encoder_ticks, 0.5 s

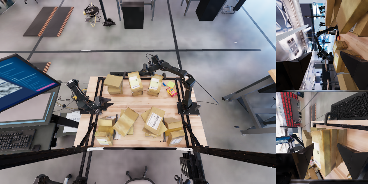R joints -47 114 93 -25 -37 53, 315 -32 204, 1 81 -58, 10 -58 -81, 66. L joints -48 29 25 4 -63 90, -34 222 310, 26 -97 -1, 0 1 -100, 78. Camera -302 8 1051, 43 1 -90, 0 -100 -1
1510,3341,3103,1768,1632,2648,66,1506,2380,2338,2090,1326,3074,78

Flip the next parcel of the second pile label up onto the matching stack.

1578,3032,2769,1866,1622,2794,70,1508,2388,2342,2077,1332,3066,79
